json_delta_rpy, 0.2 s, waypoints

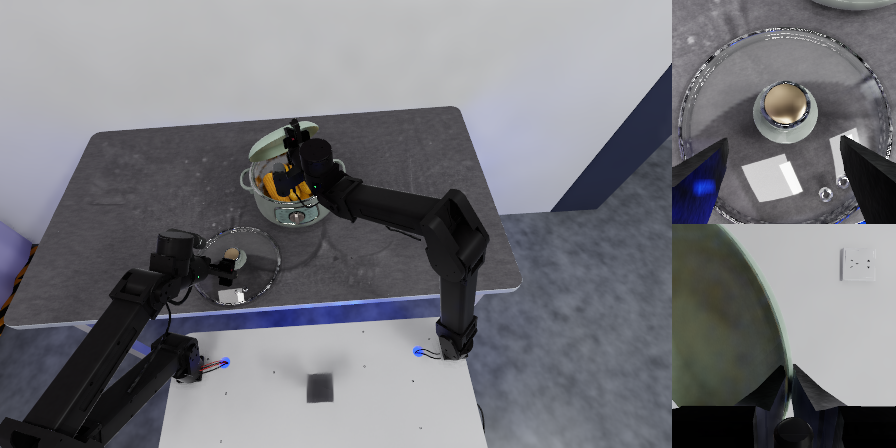R 446 40 296, 92 40 -2, 0 3 100, 4. L 215 237 113, 60 -20 -77, -31 -95 1, 72. Camera -199 -40 860, 55 -2 -83, -7 -100 -3

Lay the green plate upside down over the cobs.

{"right": {"position": {"x": 1.8, "y": 0.2, "z": -23.3}, "rotation": {"roll": 1.3, "pitch": 1.0, "yaw": -0.6}, "grip": 0.00}, "left": {"position": {"x": -0.1, "y": 0.0, "z": -0.2}, "grip": 0.83}}
